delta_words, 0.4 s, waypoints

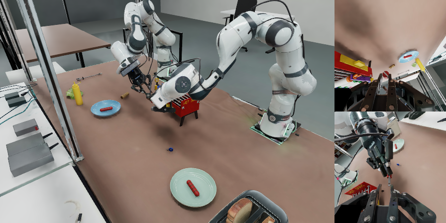R -109 575 1074, 58 61 -54, -81 50 -30, 24. L -81 584 1017, -41 59 69, -91 -26 -32, 15. Camera 806, 0 55 84, 100 0 0

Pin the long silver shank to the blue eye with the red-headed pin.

R left 3 down 6 near 13 cw 1 close 1 L right 3 down 1 away 1 tipaway 0 close 15
